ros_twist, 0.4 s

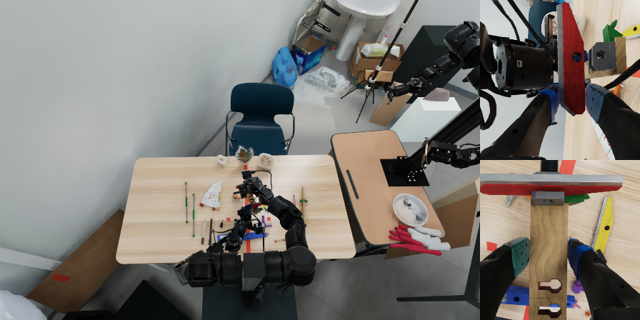R 393 -25 124, 20 8 -98, 23 -97 -3, 32. L 280 -21 221, 84 -40 -36, -41 -5 -91, 23. Camera -97 46 1329, 49 -3 -87, -4 -100 1

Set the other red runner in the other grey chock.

right_twist: {linear: {x: -0.001, y: 0.001, z: 0.000}, angular: {x: 0.00, y: 0.00, z: 0.00}}
right_gripper: {position: 0.000}
left_twist: {linear: {x: -0.001, y: 0.000, z: -0.006}, angular: {x: 0.00, y: 0.00, z: 0.00}}
left_gripper: {position: 0.000}
